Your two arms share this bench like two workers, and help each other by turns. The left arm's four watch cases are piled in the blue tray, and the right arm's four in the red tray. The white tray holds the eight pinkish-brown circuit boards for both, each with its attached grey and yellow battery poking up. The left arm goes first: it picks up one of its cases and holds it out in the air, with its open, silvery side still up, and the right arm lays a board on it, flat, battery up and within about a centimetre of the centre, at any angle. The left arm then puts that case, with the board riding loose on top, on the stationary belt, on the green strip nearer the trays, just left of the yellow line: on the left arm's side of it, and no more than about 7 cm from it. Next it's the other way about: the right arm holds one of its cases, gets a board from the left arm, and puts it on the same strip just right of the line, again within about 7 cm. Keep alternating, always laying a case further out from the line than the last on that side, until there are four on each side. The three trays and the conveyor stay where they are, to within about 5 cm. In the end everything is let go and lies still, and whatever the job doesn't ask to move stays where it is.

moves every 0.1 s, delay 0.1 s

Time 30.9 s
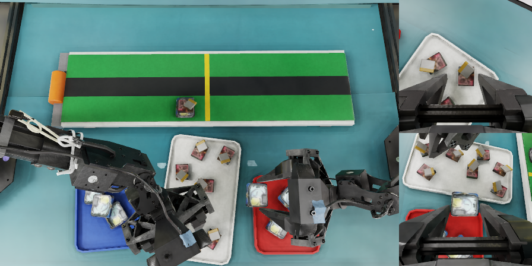C574 R527655267427568510501486599042 L495665248528584453412502452047

R484494504498514512490 L494507501
R484494504498513511490 L495507501
R485494504498513509490 L495507500
R486494503498513507490 L495507501
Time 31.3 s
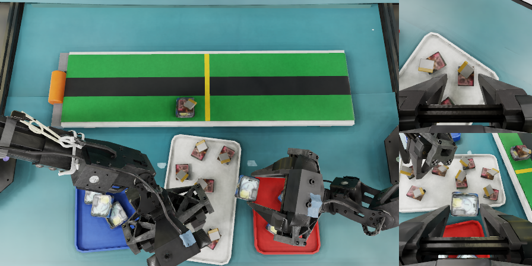C574 R523654270423560522522492597042 L495666248528584453412502452047

R486494504497516505490 L495506501
R486494503497517503490 L494507501
R490495501499511502490 L494506500
R492495500500506501490 L494506501
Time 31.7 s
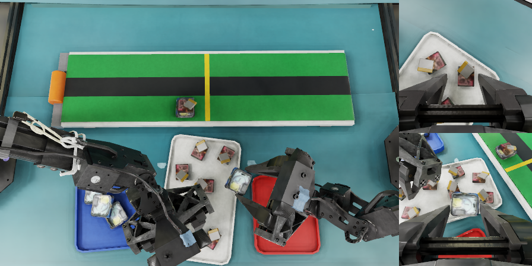C574 R519654273426558535541498591042 L495667248528584453412502452047

R491495500500504501490 L495505501
R490494502501504502490 L494506500
R490495503501504502490 L494506500
R490495504501505501490 L494506501
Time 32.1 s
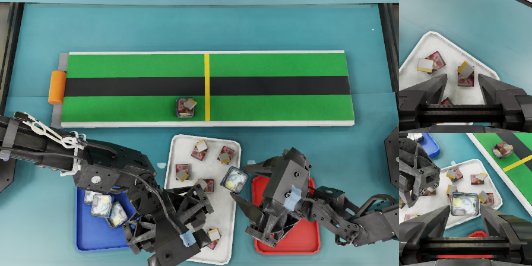C574 R517653273429558539547499588042 L495667248527584453412502452047

R490495505501504501490 L496503500
R493496504501503501490 L498502500
R495496503 L499502500
R496495502
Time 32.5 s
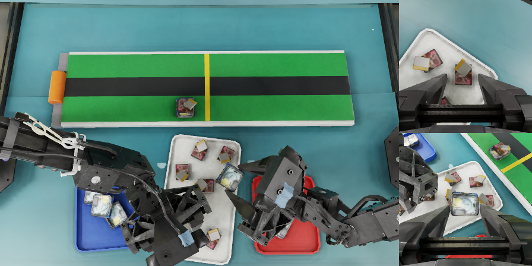C574 R515653274431559541551500586042 L494668248526584453412501453047

R496496501
R496495500
R496495501
R497496501
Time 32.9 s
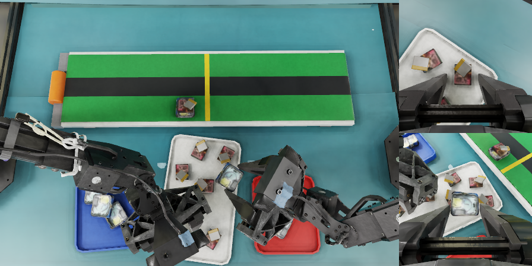C574 R515653274431559542551500586042 L494669248526584453412501453047

R498498500
hold
hold
hold
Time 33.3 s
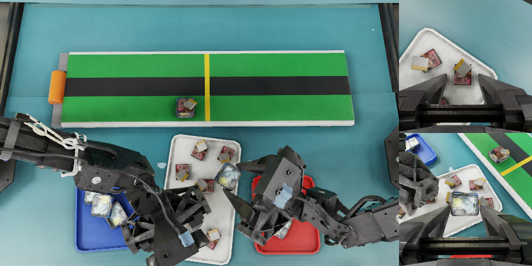C574 R514652274430558542551499586042 L494669248526584453412501453047

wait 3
L500499500500500500460
L500499500500500500460
L500500500500500500468
L500500500500500500476
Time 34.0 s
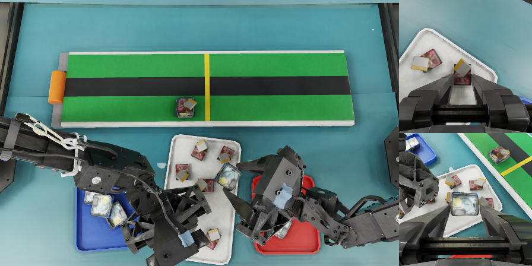C574 R514652274430558542551499586042 L494669248526584453412501453025

L499500501500500500476
L500500500500500500476
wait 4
L500486501
L501471501500498499490
L505458516500491499490
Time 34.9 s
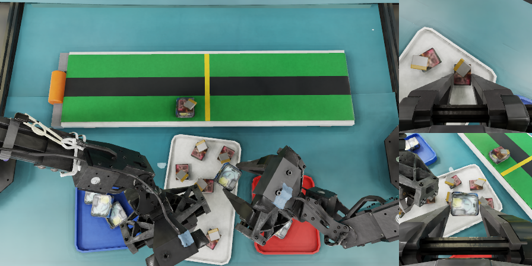C574 R514652274430558542551499586042 L493668248525585453412500452025

L509451529500485498490
L511458540500484498490
L512469544500485498490
L511476545501485498490
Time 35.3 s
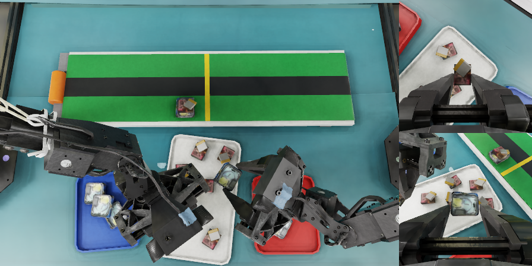C574 R514652274430558542551499586042 L494655256532584457420500440025

L508483529501490498490
L509481530500490498490
L509480533500489499490
L512476541500486498490
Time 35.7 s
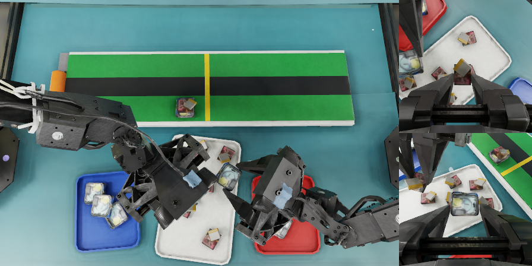C574 R514652274430558542551499586042 L496651265537585461427500431025

L511480532501490498490
L518480528501489498490
L525479526501487498490
L525481525500487498490
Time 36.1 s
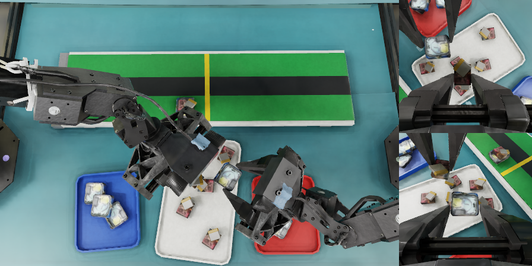C574 R514652274430558542551499586042 L500645276541585467439500421025

L526491514501490498490
L526499502501494499490
L525502494501496499490
L522501490
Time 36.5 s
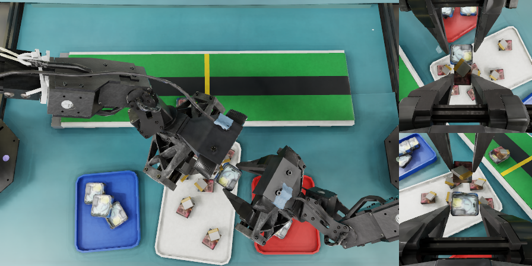C574 R514652274430558542551499586042 L507642280545585473448500415025

L519500493500498498490
L514499496
L510501499
L508502500
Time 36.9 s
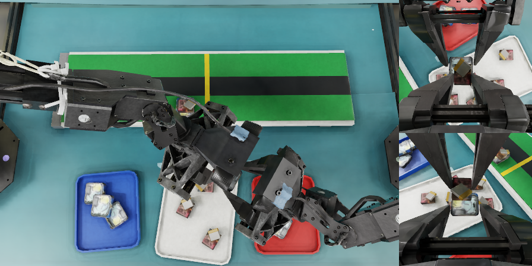C574 R514652274430558542551499586042 L511644277546585473449500414025

L507504500
L506506500
L506506500
L505505500
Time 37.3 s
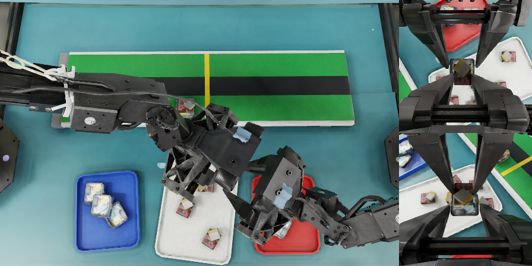C574 R514652274430558542551499586042 L512646277546584473450500414025

L503503500
L503501500
L502500500
hold
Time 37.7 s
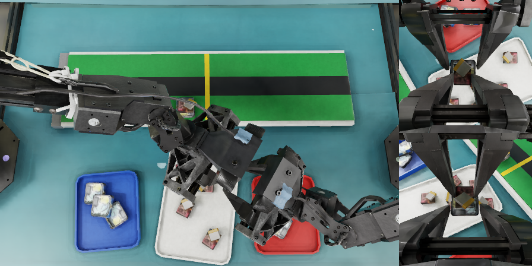C574 R514652274430558542551499586042 L513647277547584473450501413025

L502499500
L502501501
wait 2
L501498500
hold
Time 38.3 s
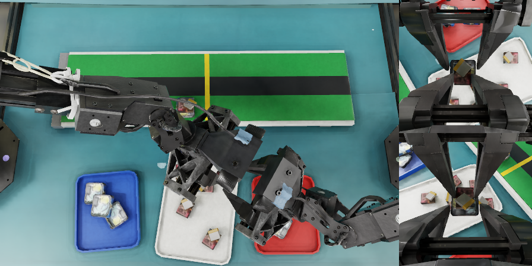C574 R514652274430558542551499586042 L513647277547584473450501414025

L501498500
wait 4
L500499500500499500534
L501499501500499500534
L500500500500499500528
L500499500500500500508
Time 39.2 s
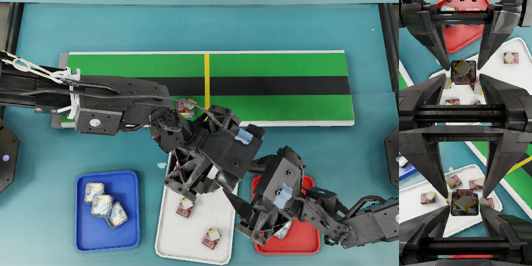C574 R514652274430558542551499586042 L513647277547584474450501414054

hold
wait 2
L495497502
L491494505
L485490507
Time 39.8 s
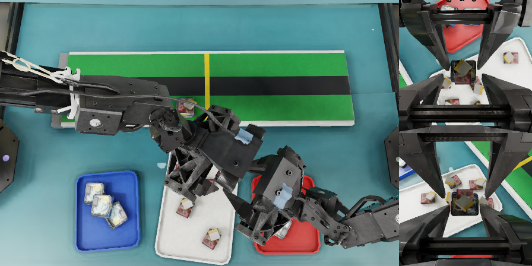C574 R514652274430558542551499586042 L513647277547584474450501414058

L481485509
R500500505500498500490 L475487510500497497500
R501500510500496500490 L470490508499495496500
R503501517500494500490 L467495503499493495500
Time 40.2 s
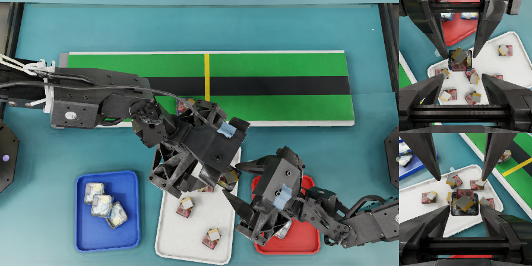C574 R514652274429558541549499587042 L507643278548584474451501413058

R503501521499494501490 L465500499498493495500
R504501523499492500490 L466503496498493494500
R504501524500491500490 L466504494498493494500
R504501526500491500490 L466505492499493494500
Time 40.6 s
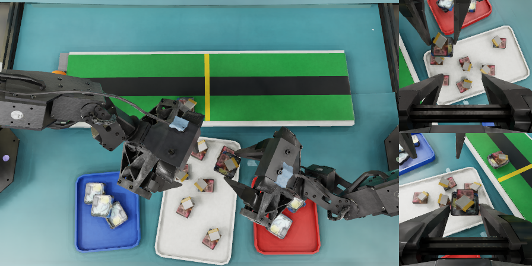C574 R514653281426558534541499591042 L496642278556579477459502409058

R504502526500490500490 L465507491499493495500
R505502525500490500490 L465508492499493496500
R505502525500490500490 L465508492499493496500
R505502525500490500490 L465509493499493496500
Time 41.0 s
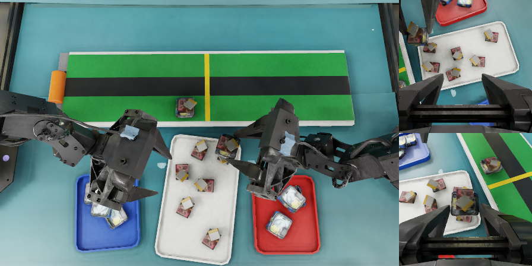C574 R515654289422557526532500595042 L486643275563575480467503406058

R506503525501489499490 L465509493499493497500
R506503525501489499490 L465509493499493497500
R506504524502488499490 L464510493499493497500
R505503525502489499490 L464511493499493496500
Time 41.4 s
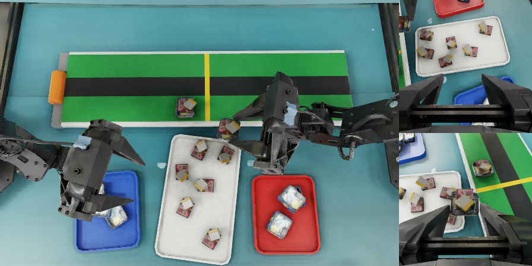C574 R516655298419557515519501598042 L474644272570570485476503403058

R506504524502489499490 L464512494499493496500
R506507523502489499490 L464512494498494496500
R504507523502489500490 L464512494498494495500
R500508519501491500490 L467513495499496495500
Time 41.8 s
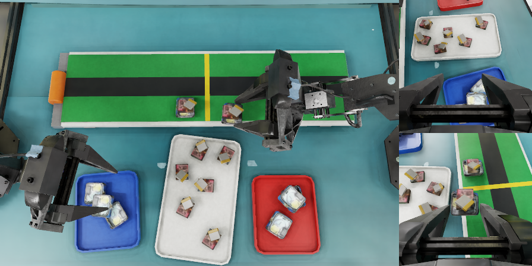C574 R518656306419558505506500600042 L463645269577563488485500401058

R498510515500493500490 L471515496500497496500
R497509511499495500490 L475515498500498498500
R497505506 L483512501
R496504504 L488515502502497501500
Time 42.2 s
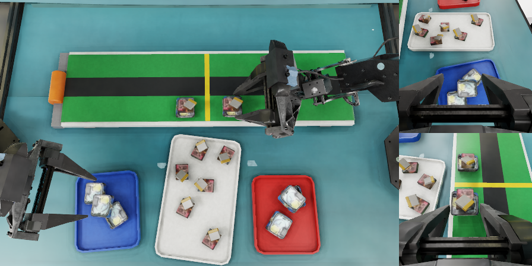C574 R519659311419559499497499600042 L455646266581557489488497401058

R496506502 L492518503503496502500
R497506503 L491520501504498502500
R497504503 L492519502504498503500
R497503503 L493516503504498503500
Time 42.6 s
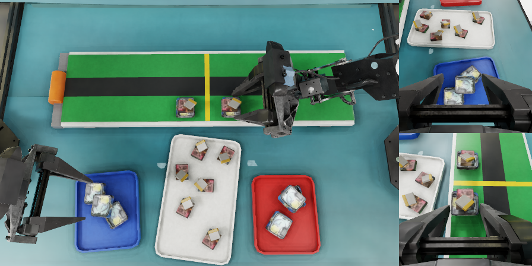C574 R518662311419559498497499600042 L453649265582556492493496400058

R496504503 L494517504504500503500
R496504503 L495517504504500502500
R496504502 L495517504504501503500
R497503502 L496514504504501503500
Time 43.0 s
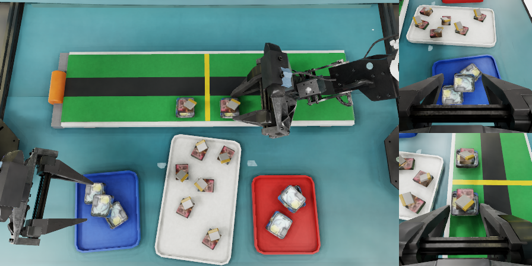C574 R518663311419559498497499600042 L453651265582556493494496400058

R497500502 L495512505504501503500
R498499502 L495510506504500502500
R498499502 L495508505503500502500
R498499501 L495509505503501502500
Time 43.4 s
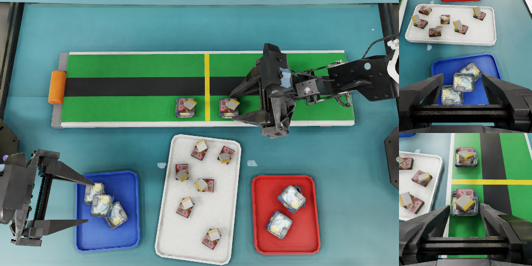C574 R517664312419559498497500600042 L453652265582556493494497400058

R498499501 L494510505503501503500
R498499501 L497507504503500502500
L498504503
L499502502
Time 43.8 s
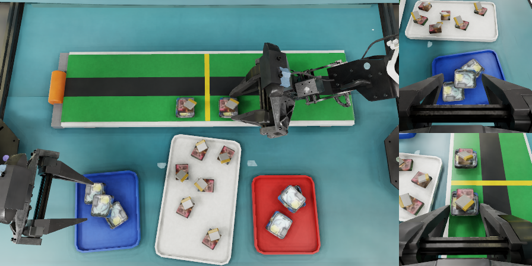C574 R517664312419558498498500600042 L452654265581558494494499400058

hold
hold
hold
hold
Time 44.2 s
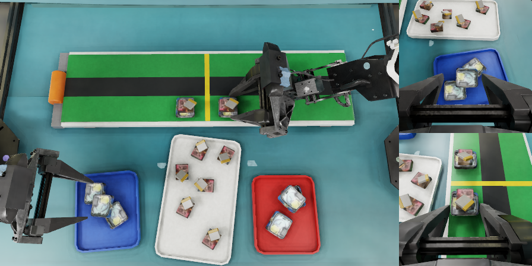C574 R517664312419558498498500600042 L452654266581558495494500400058

R500500500500500500519 L500503498500501500505
R500500500500501500519 L500506498500501500505
R506487500500501501517 L500509498
R513475500501501501500 L500509497
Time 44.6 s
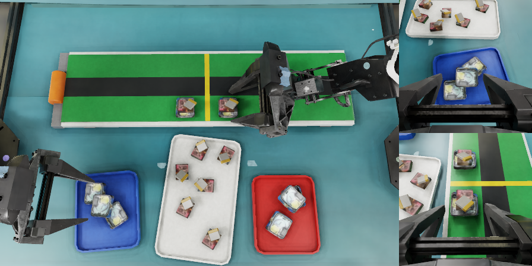C574 R517663312419558499498500600058 L452656266581558495494500400062

R511469488503503499500 L501509497
R507472477504506496500 L500510497
R503480471503504496500 L500508498
R497491464501501493500 L500507499
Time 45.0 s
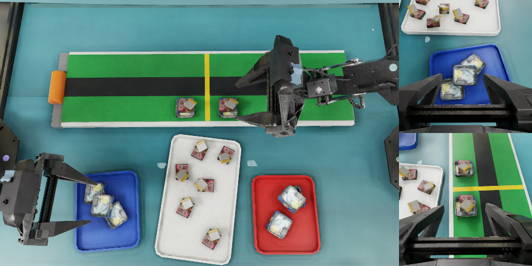C574 R519654311419558505503497600060 L452659265581559495494500400062

R492499465499500491500 L501506499
R485501460499499490500 L501506500
R488499471500499493500 L500503500
R488501471500500493500 L500503500
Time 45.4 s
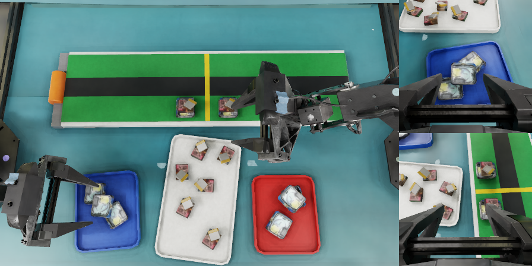C574 R516653299425566505504496600060 L452661264581559495493501400062

R486502469499501492500 L501504500
R483502460499500491500 L501504499
R488501469499499493500 L501502499
R489503471499499493500 L501502499
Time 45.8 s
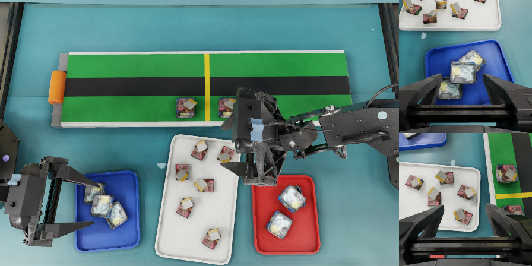C574 R511653287432573505503497600060 L452663264581559495493501400062

R488503473499500492500 L502502499
R488502471499500492500 L502502499
R490502472500499493500 L502501499
R492501478500499495500 L502500499
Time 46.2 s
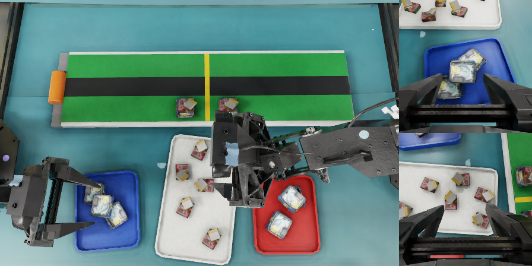C574 R507655278439579504504498600060 L452664264581559495492501400062

R494504485500498496500 L502500499
R496507490499499497500 L502500499
R497507493 L502500498
R498506493499498498500 L503499498
